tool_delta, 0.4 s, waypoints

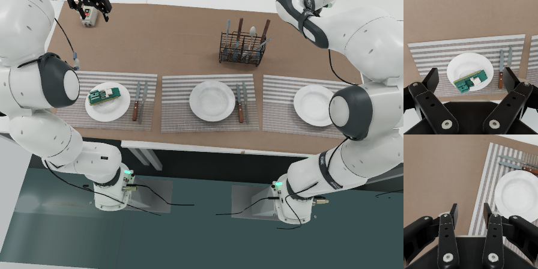R 447 759 715, 44 90 -2, 13 -9 -99, 42. L -408 731 746, -2 99 -12, 99 0 -13, 88. Camera 1022, 0 94 35, 100 -1 0

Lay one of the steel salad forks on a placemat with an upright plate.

R358435477501510519499
